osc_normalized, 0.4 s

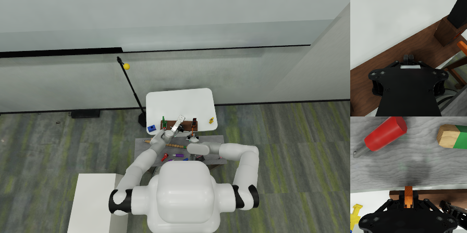R 405 -108 57, 50 -5 -87, 11 99 0, 12. L 503 -30 24, 55 -41 -73, -60 -80 0, 1. Camera 37 14 1368, 38 0 -93, -4 -100 -2

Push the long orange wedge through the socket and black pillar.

[0.009, -0.050, 0.004, 0.005, 0.001, 0.047, 1.00, -0.001, -0.001, 0.000, -0.001, -0.005, 0.000, 0.93]
